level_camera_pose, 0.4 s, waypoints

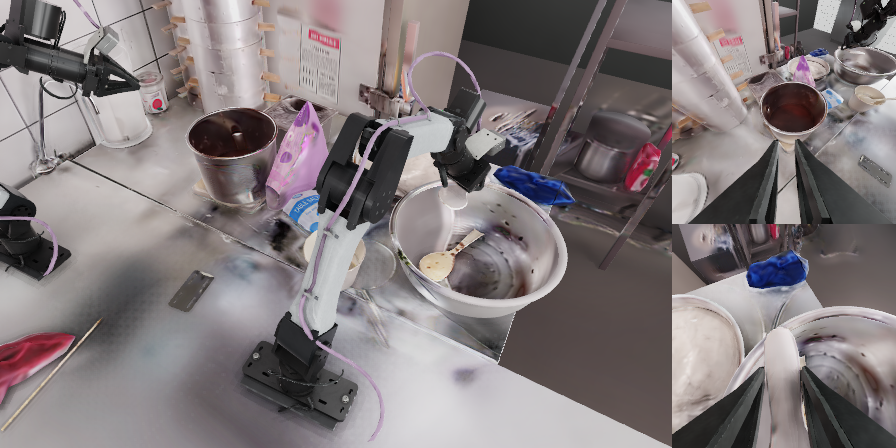R 307 631 762, 54 78 32, 56 -4 -83, 36. L -412 472 869, 81 48 32, 38 -1 -93, 15. Camera 783, 1 71 70, 100 -2 0
R577658440554578532556496417036 L397618467581548532538499407015

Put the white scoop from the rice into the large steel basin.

R582648429552572546567499426000 L397618467581548532537499407015
